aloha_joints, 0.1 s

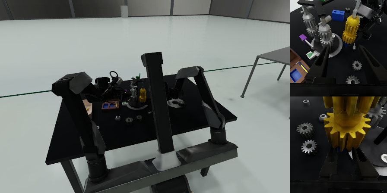R joints 36 106 -42 -55 30 -33, 331 3 81, 27 92 -30, 96 -27 3, 22. L joints -30 70 -30 -37 -27 24, 303 115 196, 47 -83 -31, -87 -49 0, 53. Camera -512 246 680, 81 -25 -53, -29 -96 0
[-0.516, 1.228, -0.516, -0.653, -0.474, 0.425, 0.56, 0.635, 1.842, -0.731, -0.953, 0.531, -0.579, 0.23]

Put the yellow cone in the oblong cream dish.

[-0.508, 1.233, -0.511, -0.661, -0.482, 0.427, 0.57, 0.695, 1.893, -0.785, -0.948, 0.478, -0.562, 0.00]
